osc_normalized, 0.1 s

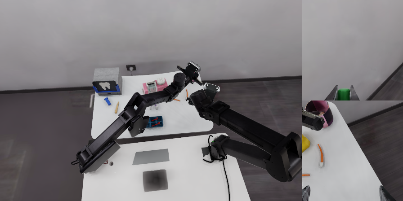R 251 -285 172, 64 -31 -70, -45 -89 -1, 76. L 458 -293 184, 68 -73 2, -73 -68 -10, 12. Camera -115 12 931, 46 -3 -89, -10 -100 -2

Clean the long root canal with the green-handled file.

[0.000, 0.000, 0.000, 0.000, 0.000, 0.000, -0.77, 0.004, -0.001, -0.020, -0.004, -0.008, -0.002, 1.00]
